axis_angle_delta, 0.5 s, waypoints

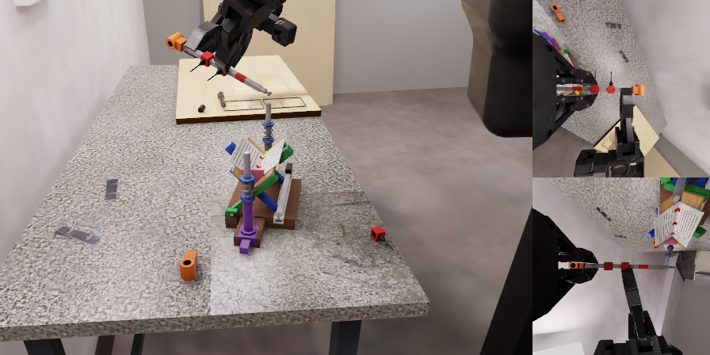R 549 -97 303, 41 88 -25, -19 35 92, 10. L 468 -55 289, 41 -42 -81, -40 -88 25, 20. Camera 242 755 499, 16 -86 -48, -98 -18 0

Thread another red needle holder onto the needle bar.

right gripper: 0.0
left position: 0.1 0.0 0.1; rotation: 0.52 0.73 -0.44 0.1; gripper: 3.5
